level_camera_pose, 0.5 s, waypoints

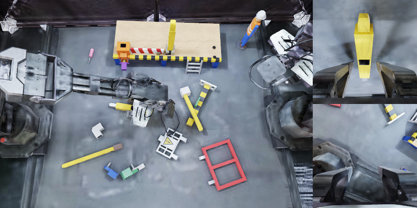R 339 575 278, -1 100 1, -49 -1 87, 47. L -95 770 239, -48 87 9, -17 1 -99, 39. Camera 787, 0 95 31, 100 0 0
R585644320499600501451499587047 L476692310452587509483501401039

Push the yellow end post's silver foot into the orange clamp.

R585644320499600501451499587048 L476692310452587510483501401000
